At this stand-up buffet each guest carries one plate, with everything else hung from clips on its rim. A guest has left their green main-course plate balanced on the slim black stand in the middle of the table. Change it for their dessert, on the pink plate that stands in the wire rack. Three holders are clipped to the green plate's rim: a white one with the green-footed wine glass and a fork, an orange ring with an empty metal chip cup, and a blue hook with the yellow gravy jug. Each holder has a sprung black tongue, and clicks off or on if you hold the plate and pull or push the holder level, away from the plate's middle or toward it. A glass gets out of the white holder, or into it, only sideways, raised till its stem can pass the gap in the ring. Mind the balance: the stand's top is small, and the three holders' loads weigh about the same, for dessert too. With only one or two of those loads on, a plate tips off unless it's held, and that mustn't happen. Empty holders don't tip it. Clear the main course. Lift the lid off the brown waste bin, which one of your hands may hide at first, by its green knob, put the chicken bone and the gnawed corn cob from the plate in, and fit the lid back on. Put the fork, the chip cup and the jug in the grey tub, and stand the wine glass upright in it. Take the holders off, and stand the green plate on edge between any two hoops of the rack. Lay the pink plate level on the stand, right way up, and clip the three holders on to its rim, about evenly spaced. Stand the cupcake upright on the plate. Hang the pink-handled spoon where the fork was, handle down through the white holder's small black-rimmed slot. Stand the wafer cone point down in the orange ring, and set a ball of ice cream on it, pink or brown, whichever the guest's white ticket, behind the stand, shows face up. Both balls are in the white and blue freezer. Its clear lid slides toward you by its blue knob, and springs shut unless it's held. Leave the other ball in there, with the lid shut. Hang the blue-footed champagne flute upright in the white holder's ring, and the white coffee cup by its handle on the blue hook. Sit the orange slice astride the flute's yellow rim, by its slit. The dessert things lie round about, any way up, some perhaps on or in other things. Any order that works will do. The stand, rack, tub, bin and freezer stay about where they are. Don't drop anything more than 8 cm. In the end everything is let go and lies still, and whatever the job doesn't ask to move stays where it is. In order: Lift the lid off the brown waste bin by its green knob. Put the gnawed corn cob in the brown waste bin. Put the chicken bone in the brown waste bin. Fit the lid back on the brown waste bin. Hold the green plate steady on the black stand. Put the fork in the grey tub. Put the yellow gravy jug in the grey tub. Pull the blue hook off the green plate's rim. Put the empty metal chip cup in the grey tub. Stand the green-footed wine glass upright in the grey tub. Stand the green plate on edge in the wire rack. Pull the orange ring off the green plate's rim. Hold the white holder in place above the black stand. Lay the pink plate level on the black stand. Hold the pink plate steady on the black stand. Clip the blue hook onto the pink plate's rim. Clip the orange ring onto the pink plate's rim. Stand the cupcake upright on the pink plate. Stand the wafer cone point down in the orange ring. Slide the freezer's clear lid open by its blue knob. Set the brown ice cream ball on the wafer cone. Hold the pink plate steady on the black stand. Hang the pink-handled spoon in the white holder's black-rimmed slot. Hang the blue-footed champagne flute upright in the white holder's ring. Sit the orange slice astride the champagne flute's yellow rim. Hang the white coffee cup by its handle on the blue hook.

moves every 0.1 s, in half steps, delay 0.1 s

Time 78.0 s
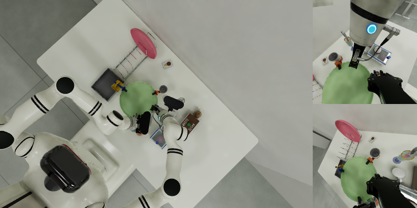C586 R505810265476590536588536468004e517714187 L491807242533594495486500401019e425709278

L500478500
L501468501
L503464503
L503466503
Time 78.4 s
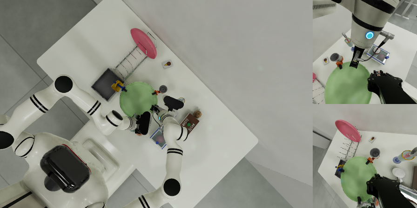C586 R505810265476590536588536468004e517714187 L490802242532594495486499401019e424707279

L503466503
L503464503
L503464503
L503464503
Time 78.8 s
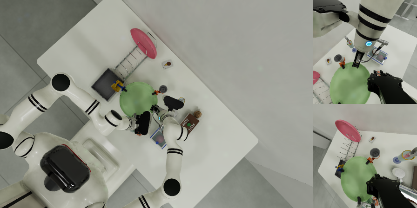C586 R505810265476590536588536468004e517714187 L490795242533594495486499401019e424703279

L501466501
L503466503
L503460503
L503456503
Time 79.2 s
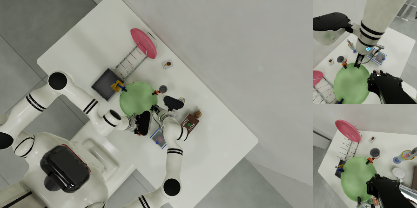C586 R505810265476590536588536468004e517714187 L490789242532594495486499401019e424700280

L503472503
L501490501
hold
hold
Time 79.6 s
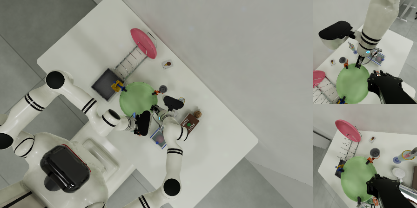C586 R505810265476590536588536468004e517714187 L490785242533594495486499401019e424697280

hold
hold
L500498503
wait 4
L496482507508498500490
L492464514516498501490
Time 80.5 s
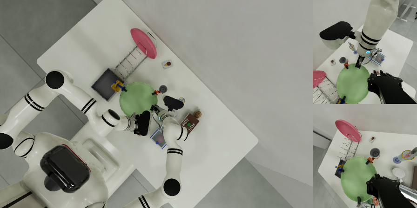C586 R505810265476590536588536468004e517714187 L490784243532595497487502401019e424695279

L486440520525500503490
L479426527533500504490
L472440534531508511490
L465462541527512516490
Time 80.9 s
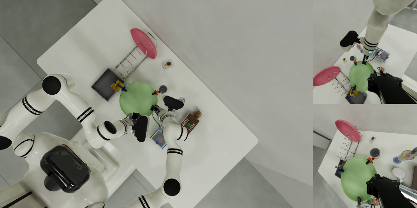C586 R505810265476590536588536468004e517714187 L486773247530595514486519403019e426687275

L456484550523514520490
L455498551518520524490
L452504554518518527490
L451504552518518524490
